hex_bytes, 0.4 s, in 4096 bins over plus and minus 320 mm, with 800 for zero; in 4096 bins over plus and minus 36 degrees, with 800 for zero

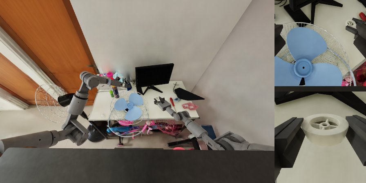R 214 854 611, -26 46 85, 94 -10 34, 46. L -105 583 559, 53 70 47, 81 -28 -51, 74. Base. Camera 929, -1 76 64, 100 1 0

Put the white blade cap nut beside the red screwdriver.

5F2A4173F6777CEA2DFED80080180180080080001E8008007F1
